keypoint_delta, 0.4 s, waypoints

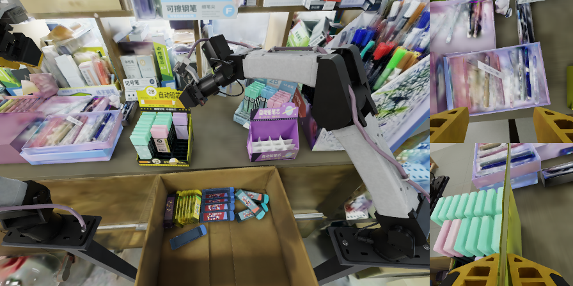R -119 338 501, -88 46 -13, -1 26 97, 4. L -452 184 444, 1 88 48, 100 1 -4, 51. Camera 492, -1 72 69, 100 2 0

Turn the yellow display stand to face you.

R499490515502499493500497484 L500500500505500500496500500
